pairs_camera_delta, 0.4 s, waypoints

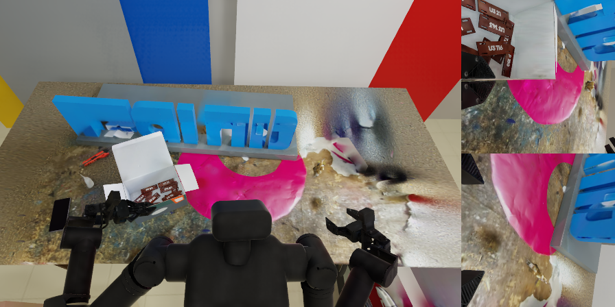R 451 262 1155, -32 -30 90, 93 -30 23, 103. L -339 238 1150, 77 3 64, 40 77 -51, 2. Camera 1258, 2 -55 -83

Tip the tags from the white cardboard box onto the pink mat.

L: position x=+20 y=-16 z=-7 rotation rx=+4.1 ry=-0.6 rz=+7.0 grip=-2
